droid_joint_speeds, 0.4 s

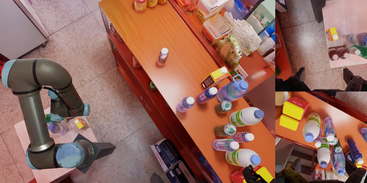R joints 45 -128 110 -96 -70 -42, 374 -363 1234, 51 -1 -86, -2 100 -3, 88. L joints 126 -35 140 -197 -90 -16, 204 620 575, 2 2 -100, -80 60 -1, 78. Camera 220 71 2058, 20 13 -97, 55 -84 0

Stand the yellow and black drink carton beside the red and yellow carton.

[0.00, 0.00, 0.00, 0.00, 0.00, 0.00, 0.00, 0.21, 0.97, -0.37, -0.58, -0.01, -0.15, 0.11]
